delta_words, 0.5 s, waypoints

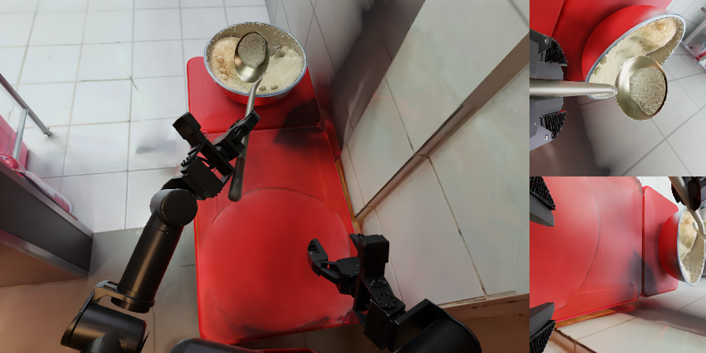R 226 747 233, -14 59 80, 99 1 16, 82. L 15 716 542, 40 27 88, 63 -78 -4, 20. Camera 931, 8 89 46, 100 -8 0

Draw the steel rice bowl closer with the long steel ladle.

L right 3 up 8 away 21 tipnear 1 ccw 5 tipright 5 close 20
